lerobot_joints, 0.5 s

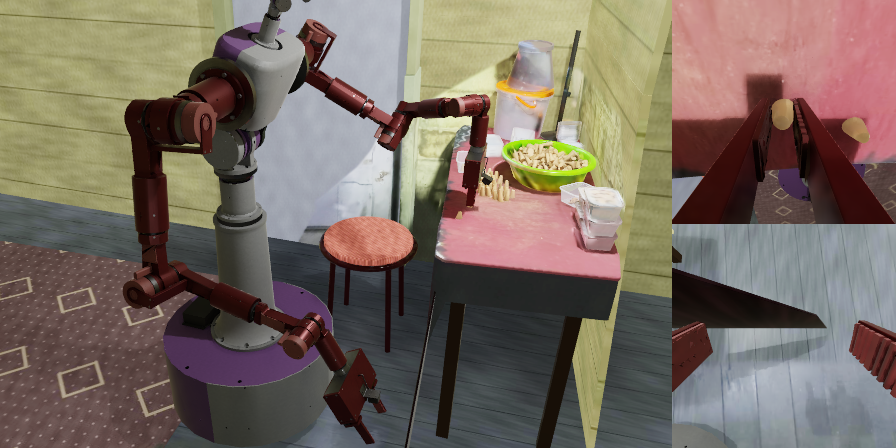R joints 116 -78 -86 -78 16 51 -8, 545 -401 -275, 51 -1 -86, 0 -100 1, 92. L joints 7 82 -39 -72 -49 108 -46, 646 245 30, 0 0 -100, 0 -100 0, 14. Base. Head 47 47. Camera 794 -1375 804, -29 83 -48, 94 33 0
{"right_j1.pos": 116.2, "right_j2.pos": -77.5, "right_j3.pos": -86.2, "right_j4.pos": -77.6, "right_j5.pos": 15.9, "right_j6.pos": 51.4, "right_j7.pos": -7.8, "right_grip.pos": 100, "left_j1.pos": 6.8, "left_j2.pos": 82.0, "left_j3.pos": -39.2, "left_j4.pos": -71.7, "left_j5.pos": -49.0, "left_j6.pos": 108.3, "left_j7.pos": -46.4, "left_grip.pos": 15, "forward.pos": 0.0, "left.pos": 0.0, "turn_left.pos": 0.0, "pan.pos": 47.1, "tilt.pos": 47.3}

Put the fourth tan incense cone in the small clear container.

{"right_j1.pos": 116.2, "right_j2.pos": -77.5, "right_j3.pos": -86.2, "right_j4.pos": -77.6, "right_j5.pos": 15.9, "right_j6.pos": 51.4, "right_j7.pos": -7.8, "right_grip.pos": 100, "left_j1.pos": 3.5, "left_j2.pos": 81.2, "left_j3.pos": -41.6, "left_j4.pos": -74.1, "left_j5.pos": -51.3, "left_j6.pos": 113.4, "left_j7.pos": -46.9, "left_grip.pos": 12, "forward.pos": 0.0, "left.pos": 0.0, "turn_left.pos": 0.0, "pan.pos": 47.1, "tilt.pos": 47.3}
